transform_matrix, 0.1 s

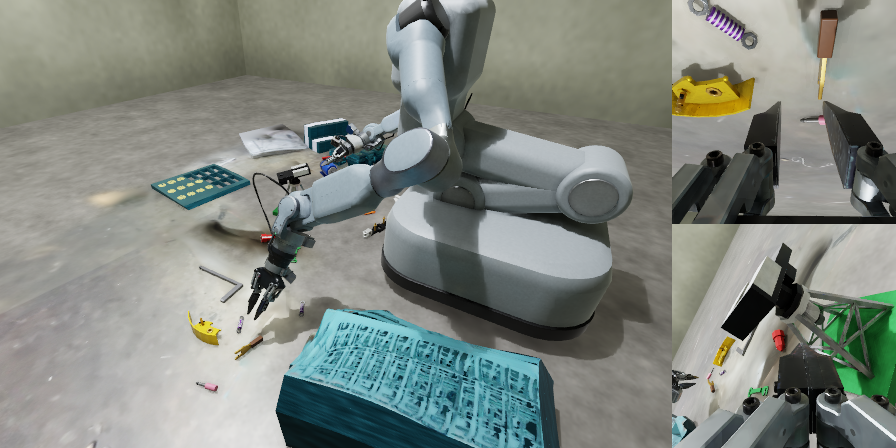R 457 -120 178, 38 88 -29, 45 -45 -77, 0. L 215 627 90, 17 57 -80, -98 21 -6, 26. Camera -277 1069 770, 41 -73 -54, -87 -49 1
right matrix: 0.805 0.452 0.384 0.457 -0.164 -0.452 0.877 -0.120 0.570 -0.769 -0.290 0.178; gripper: 0.000
left matrix: -0.136 -0.975 0.174 0.215 -0.796 0.212 0.567 0.627 -0.590 -0.061 -0.805 0.090; gripper: 0.026

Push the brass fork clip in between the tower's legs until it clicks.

right matrix: 0.805 0.452 0.384 0.457 -0.165 -0.452 0.877 -0.120 0.570 -0.769 -0.289 0.178
left matrix: -0.141 -0.978 0.153 0.206 -0.793 0.204 0.574 0.623 -0.593 -0.040 -0.804 0.077
